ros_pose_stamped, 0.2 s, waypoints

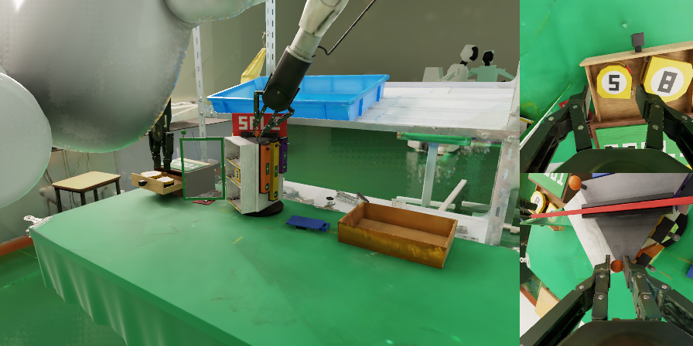R 400 -32 254, 4 51 -86, 38 -80 -46, 16. L 351 299 120, -8 -4 -100, 25 97 -6, 56. Camera -435 -534 422, 82 49 -28, 51 -86 0
right_pose: {position: {x: 0.4001, y: -0.0325, z: 0.2535}, orientation: {x: -0.946, y: -0.182, z: -0.071, w: 0.258}}
right_gripper: {position: 0.0160}
left_pose: {position: {x: 0.3510, y: 0.2994, z: 0.1201}, orientation: {x: -0.129, y: -0.991, z: 0.025, w: 0.038}}
left_gripper: {position: 0.0560}

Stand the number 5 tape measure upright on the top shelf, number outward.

right_pose: {position: {x: 0.4000, y: -0.0326, z: 0.2535}, orientation: {x: -0.946, y: -0.182, z: -0.072, w: 0.258}}
right_gripper: {position: 0.0149}
left_pose: {position: {x: 0.3530, y: 0.2993, z: 0.1201}, orientation: {x: -0.131, y: -0.990, z: 0.023, w: 0.036}}
left_gripper: {position: 0.0570}
